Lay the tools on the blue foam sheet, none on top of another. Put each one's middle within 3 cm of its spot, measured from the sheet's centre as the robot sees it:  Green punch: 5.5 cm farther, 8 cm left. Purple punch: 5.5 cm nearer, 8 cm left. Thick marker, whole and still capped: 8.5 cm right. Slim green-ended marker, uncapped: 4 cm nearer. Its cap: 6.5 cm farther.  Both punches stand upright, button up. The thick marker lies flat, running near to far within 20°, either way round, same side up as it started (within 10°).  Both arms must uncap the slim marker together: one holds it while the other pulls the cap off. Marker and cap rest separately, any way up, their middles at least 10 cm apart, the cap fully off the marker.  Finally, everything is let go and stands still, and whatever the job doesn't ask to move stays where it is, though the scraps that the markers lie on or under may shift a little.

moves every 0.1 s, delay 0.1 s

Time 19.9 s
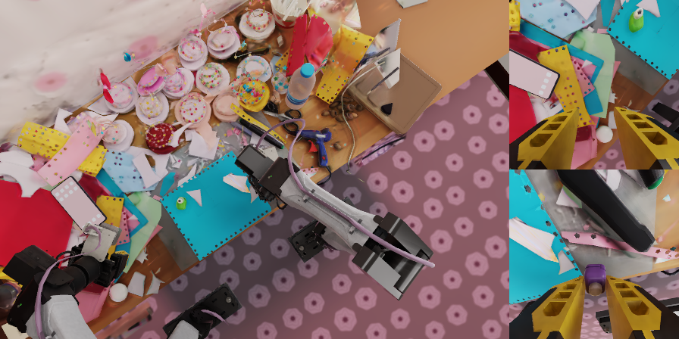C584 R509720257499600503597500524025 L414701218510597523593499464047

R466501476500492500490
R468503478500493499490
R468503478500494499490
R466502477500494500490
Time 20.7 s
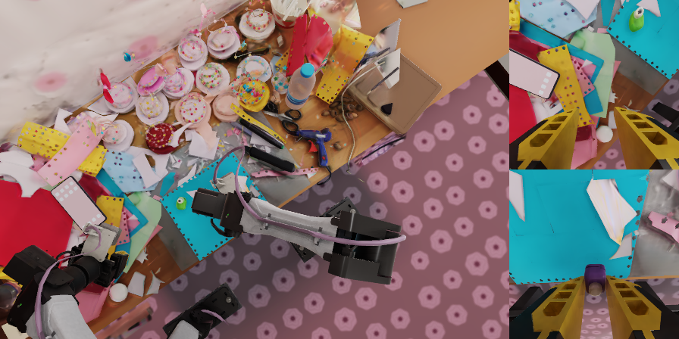C584 R488719241498600502589500546025 L414701217510597523593499464047

R466503476500492499490
R475503481500494499490
R477504482500495499490
R476505480500494498490
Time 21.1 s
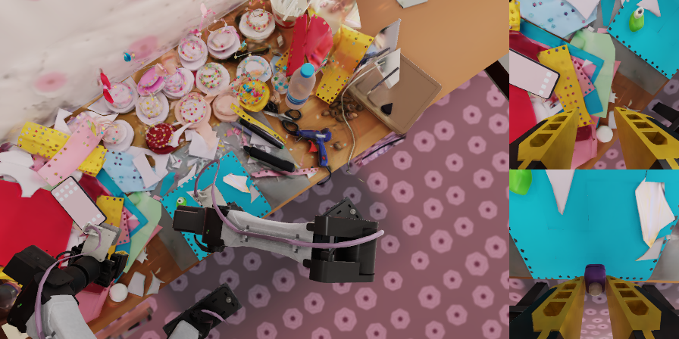C584 R479719234497600502584501554025 L414701217510597523593499464047

R468505475501491498490
R477506480501493498490
R481508483501494497490
R483510485501494497490
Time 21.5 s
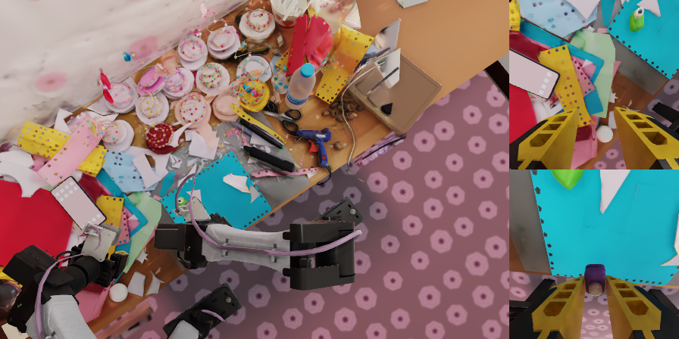C584 R469719227496600502579502562025 L414701217510597523593499464047

R480511484501494497490
R483511485501494497490
R490514490501496497490
R495517495501498497490
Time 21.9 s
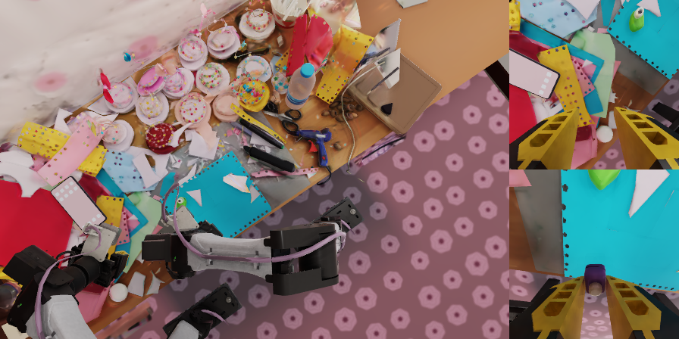C584 R463720222496600501575502566025 L414701217510597523593499464047

R499519497501498497490
R498519497
R498516497
R499517498
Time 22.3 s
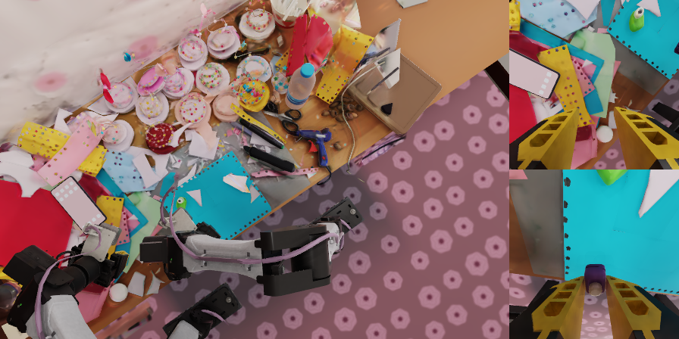C584 R462723221498600501574501567025 L414701217510597523593499464047

R500518498
R502520499
R504519499
R505517499501499497521
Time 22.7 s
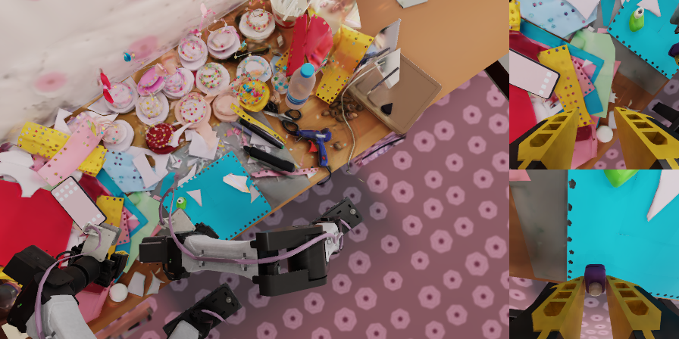C584 R460725221497600501574502567025 L414701217510597523593499464047

R506515499501499497521
R506514499501499497518
R507514500501499496500
R508514500501499496500
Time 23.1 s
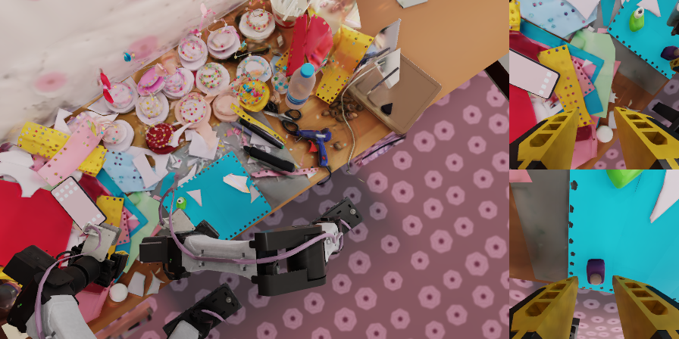C584 R460725221496600501574502567045 L414701217510597523593499464047

R507512500501499496500
R505507500
R501502500
hold
